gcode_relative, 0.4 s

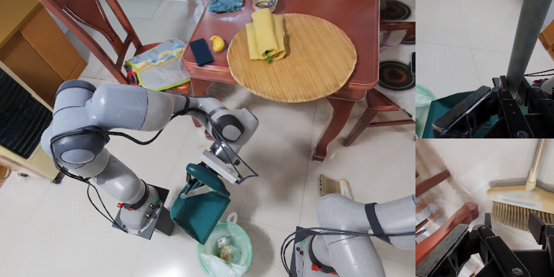R 278 -691 225, 60 38 -70, -78 10 -61, 50. L 26 104 639, -76 46 -46, 25 86 45, 19. Camera -182 -162 1498, 43 27 -86, 30 -94 -15

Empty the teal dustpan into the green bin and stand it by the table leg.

T1 G91 G1 X0.5 Y0.1 Z1.1 A0.0 B0.0 C0.0 S49.6
T2 G91 G1 X-0.3 Y0.0 Z-0.5 A-0.2 B-0.1 C0.2 S0.0
